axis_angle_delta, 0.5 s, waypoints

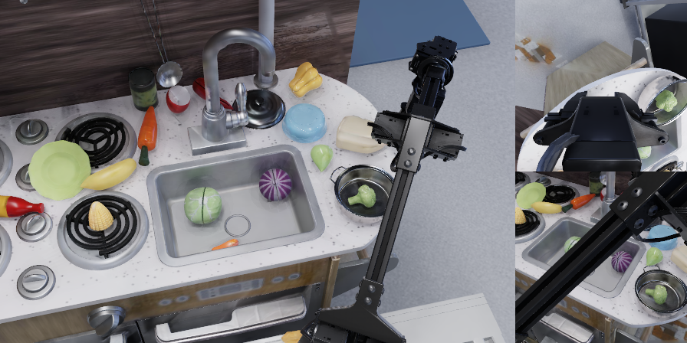R 372 -207 34, -21 29 -93, -86 40 32, 32. Camera -253 166 862, 58 -12 -80, -21 -98 0

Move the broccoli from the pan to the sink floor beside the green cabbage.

position: -3.9 3.9 3.6; rotation: -0.56 -0.30 0.77 14.3; gripper: 4.1
